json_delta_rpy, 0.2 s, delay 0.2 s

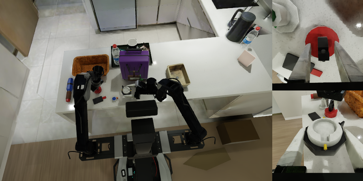R 348 68 120, 18 97 -16, 98 -19 -1, 68. L 439 301 48, 22 24 -95, 73 -68 0, 39. Camera -141 27 1065, 46 -3 -89, -10 -100 -2

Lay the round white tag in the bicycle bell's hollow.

{"right": {"grip": 0.27}, "left": {"position": {"x": -15.0, "y": -15.9, "z": 16.4}, "rotation": {"roll": -0.4, "pitch": -0.1, "yaw": -9.8}, "grip": 0.41}}
